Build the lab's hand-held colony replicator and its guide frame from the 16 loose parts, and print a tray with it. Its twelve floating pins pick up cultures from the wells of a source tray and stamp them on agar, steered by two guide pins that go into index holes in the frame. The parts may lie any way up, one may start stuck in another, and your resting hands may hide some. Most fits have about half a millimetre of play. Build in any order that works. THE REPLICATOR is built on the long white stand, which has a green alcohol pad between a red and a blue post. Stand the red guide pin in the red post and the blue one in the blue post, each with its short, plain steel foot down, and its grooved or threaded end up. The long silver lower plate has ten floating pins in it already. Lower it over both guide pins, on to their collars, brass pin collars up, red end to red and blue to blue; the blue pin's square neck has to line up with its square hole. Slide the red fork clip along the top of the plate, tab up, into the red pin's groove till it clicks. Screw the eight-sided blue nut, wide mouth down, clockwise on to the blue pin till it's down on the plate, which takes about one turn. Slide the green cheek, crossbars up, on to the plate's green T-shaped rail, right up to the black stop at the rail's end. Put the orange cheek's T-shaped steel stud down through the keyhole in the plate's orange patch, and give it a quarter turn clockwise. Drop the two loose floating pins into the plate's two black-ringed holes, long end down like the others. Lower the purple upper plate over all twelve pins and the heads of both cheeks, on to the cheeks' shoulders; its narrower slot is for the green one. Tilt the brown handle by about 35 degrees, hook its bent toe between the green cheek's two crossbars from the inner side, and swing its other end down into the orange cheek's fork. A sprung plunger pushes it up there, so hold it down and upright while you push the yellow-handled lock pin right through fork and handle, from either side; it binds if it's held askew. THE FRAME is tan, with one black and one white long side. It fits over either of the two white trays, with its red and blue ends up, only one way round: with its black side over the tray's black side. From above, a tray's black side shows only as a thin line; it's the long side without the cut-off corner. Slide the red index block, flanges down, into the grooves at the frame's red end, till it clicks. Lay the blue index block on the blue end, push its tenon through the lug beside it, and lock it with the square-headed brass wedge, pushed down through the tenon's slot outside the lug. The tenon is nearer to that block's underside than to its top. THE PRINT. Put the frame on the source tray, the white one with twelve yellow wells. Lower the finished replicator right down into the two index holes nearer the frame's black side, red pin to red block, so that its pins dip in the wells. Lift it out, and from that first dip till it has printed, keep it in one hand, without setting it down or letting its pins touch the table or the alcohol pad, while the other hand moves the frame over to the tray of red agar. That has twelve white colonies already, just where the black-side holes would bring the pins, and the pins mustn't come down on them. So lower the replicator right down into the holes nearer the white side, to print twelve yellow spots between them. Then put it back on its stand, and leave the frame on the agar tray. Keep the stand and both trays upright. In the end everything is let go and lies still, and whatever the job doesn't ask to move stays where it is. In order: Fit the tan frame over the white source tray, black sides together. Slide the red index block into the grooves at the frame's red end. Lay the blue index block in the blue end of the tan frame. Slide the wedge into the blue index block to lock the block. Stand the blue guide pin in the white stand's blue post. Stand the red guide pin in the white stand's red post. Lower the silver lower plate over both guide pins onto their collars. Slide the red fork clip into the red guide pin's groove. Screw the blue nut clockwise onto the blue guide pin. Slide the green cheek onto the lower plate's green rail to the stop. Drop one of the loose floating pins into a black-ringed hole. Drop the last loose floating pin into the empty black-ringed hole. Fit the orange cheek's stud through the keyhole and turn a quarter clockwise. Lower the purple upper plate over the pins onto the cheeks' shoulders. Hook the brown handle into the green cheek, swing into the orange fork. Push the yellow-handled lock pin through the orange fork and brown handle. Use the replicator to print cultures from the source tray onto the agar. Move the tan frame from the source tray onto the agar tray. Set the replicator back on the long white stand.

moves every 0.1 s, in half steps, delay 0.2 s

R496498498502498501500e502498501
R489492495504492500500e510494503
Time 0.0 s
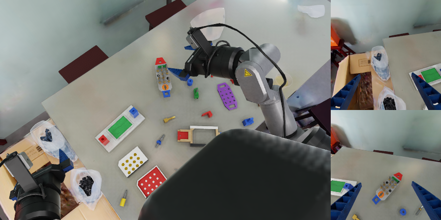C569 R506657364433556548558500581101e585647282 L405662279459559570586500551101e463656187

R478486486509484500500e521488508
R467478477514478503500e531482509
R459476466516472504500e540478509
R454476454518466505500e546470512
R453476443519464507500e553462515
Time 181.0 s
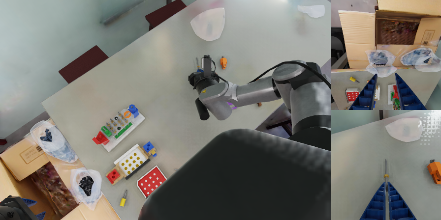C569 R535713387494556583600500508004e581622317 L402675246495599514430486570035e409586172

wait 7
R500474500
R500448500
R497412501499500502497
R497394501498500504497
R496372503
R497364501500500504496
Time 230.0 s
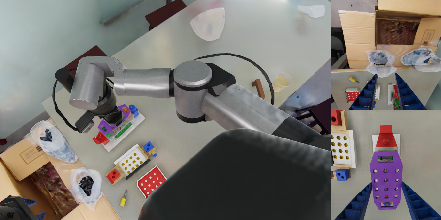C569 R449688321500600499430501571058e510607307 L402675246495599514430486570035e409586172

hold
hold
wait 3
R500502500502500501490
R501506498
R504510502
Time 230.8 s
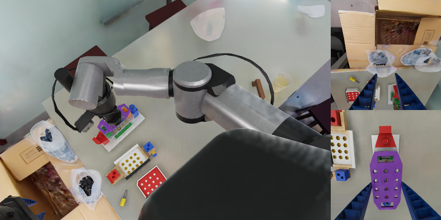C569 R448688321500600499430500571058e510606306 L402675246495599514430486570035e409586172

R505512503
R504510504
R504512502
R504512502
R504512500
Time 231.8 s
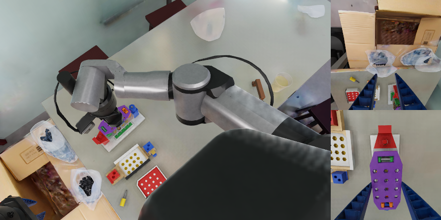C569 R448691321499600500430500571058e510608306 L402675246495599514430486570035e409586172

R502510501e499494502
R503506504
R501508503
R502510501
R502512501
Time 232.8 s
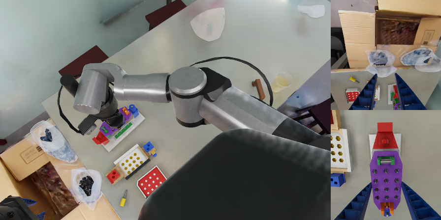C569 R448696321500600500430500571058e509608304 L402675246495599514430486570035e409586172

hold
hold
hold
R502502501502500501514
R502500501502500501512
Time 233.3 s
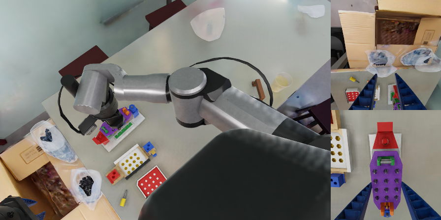C569 R448696321500600500430500571058e509608304 L402675246495599514430486570035e409586172

R502496501500500500509
R504492502
R504476502
R500460500
R498460499
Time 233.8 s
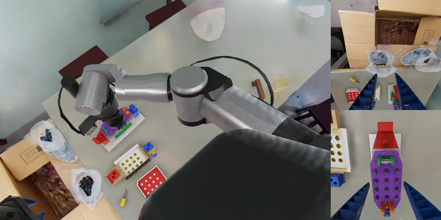C569 R449695321499600500430499571068e510608305 L402675246495599514430486570035e409586172

R500466500
R500480500
R499492502
hold
hold
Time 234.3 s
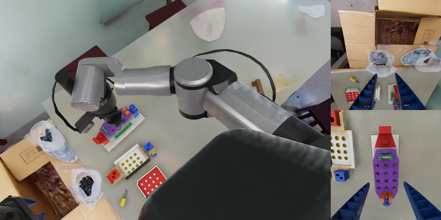C569 R448688321499600501430499571068e512605309 L402675246495599514430486570035e409586172

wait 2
R521484504507490499500
R540470509516482499500
R573472519521476499500
R596478524521476497500
R620486529518478496500
R629492529515480496500
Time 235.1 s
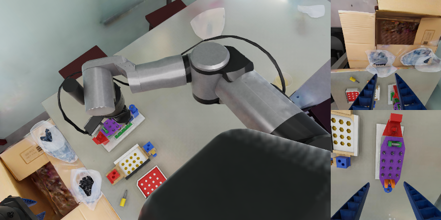C569 R458683323498599511422492562068e523603318 L402675246495599514430486570035e409586172

R636496533513484496479
R636498528513486496479
R636498528513486497474e627486519
R635498526511486496485e628482509
R634498527512486495492
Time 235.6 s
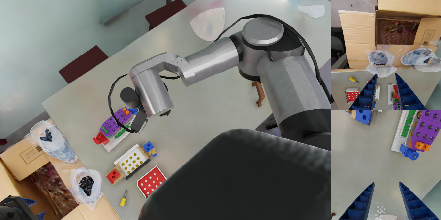C569 R489680331498597525413486547046e551598329 L402675246495599514430486570035e409586172

R632498527512486495500
R638502525512488495500
R638502525512488495500
R639506523511488492500
R640508524511488492500
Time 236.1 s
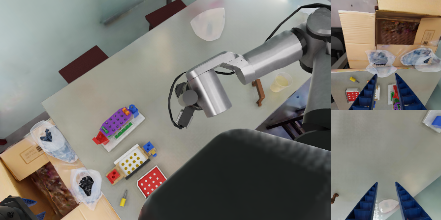C569 R521678339496593535407484533035e582589326 L402675246495599514430486570035e409586172

R641508522511488492500
R644508521512490490500
R642510520512490490500
R642512520509490491500
R644512521510490489500
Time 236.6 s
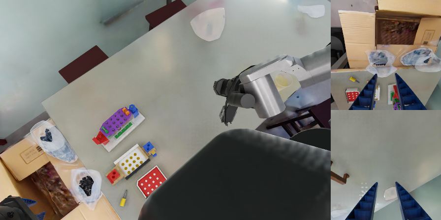C569 R553679347495589546403484519035e603572313 L402675246495599514430486570035e409586172

R643512523511490488500
R628524518511490488500
R617532517513490488500
R588548508513488488500
R570558504511486488500
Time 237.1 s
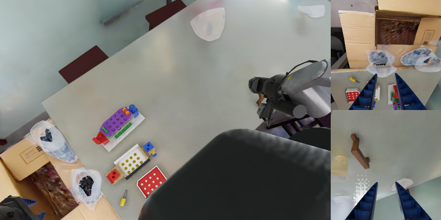C569 R584682354495583556401490507035e609564304 L402675246495599514430486570035e409586172

R545558500509488491500
R538554499509492491500
R526544497506492492500
R521534495505494494500
R513516497
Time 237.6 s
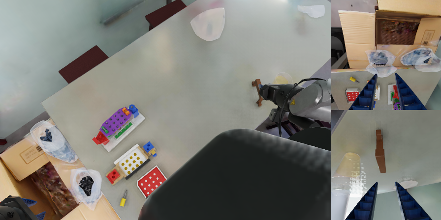C569 R597696357496576564400498495035e608576310 L402675246495599514430486570035e409586172

R505508494e509506491
R504502497e510500489
R510502494
R510500494
R505500498
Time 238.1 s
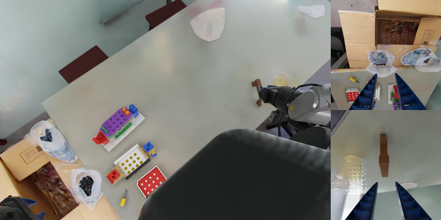C569 R598698357495575566400499494035e608580310 L402675246495599514430486570035e409586172

hold
hold
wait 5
R499512511
R499526520
R495536527
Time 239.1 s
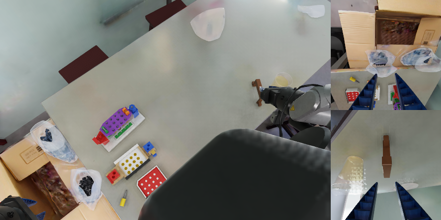C569 R599698356496575566400500494035e608581310 L402675246495599514430486570035e409586172

R492538529498500499500
R492534529
R491528527
R495522520
R495518518
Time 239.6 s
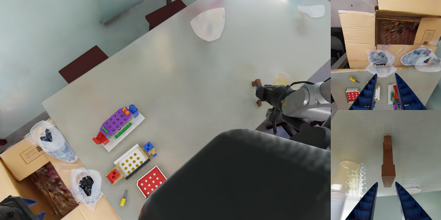C569 R599707363497576565400500494035e607588312 L402675246495599514430486570035e409586172

R496510512501500503473
R497502505501500503473
R498500499500500500485
R499502497500500500491
R499502497500500500491
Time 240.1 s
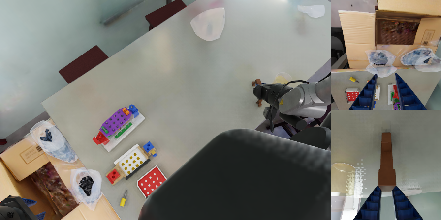C569 R598709365496576565400499494018e606591312 L402675246495599514430486570035e409586172

R498502499500500500491
R498488499
R499476497
R500470500
R497474501
R497486501
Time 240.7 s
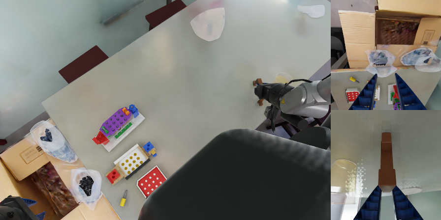C569 R598706365496576565400500494018e607589312 L402675246495599514430486570035e409586172

R497494501
hold
R496498500
R496500500
hold
hold
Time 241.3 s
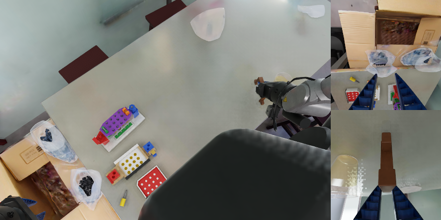C569 R599704365496576565400500494018e607585312 L402675246495599514430486570035e409586172

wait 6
R492476498498506504490
R485450495495510509490
R473418495495516515490
R469400495495520518490
R443392489491530527490
R427394481487542534490
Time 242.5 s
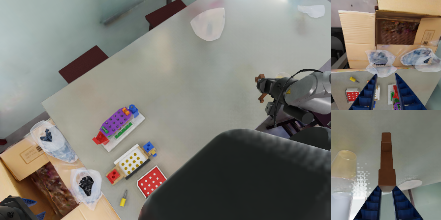C569 R595693364496578563400492504018e608575309 L402675246495599514430486570035e409586172

R394420475485554544490
R377446469482564549490
R362470464481568551490
R362482466480570548490
R357490464478570547490
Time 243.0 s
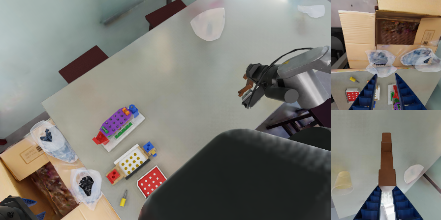C569 R574674356497585552423464553018e606560304 L402675246495599514430486570035e409586172

R356488465479572546490
R357488464479574541490
R357490464478576538490
R358490466478576534490
R359492464477578531490e412616554
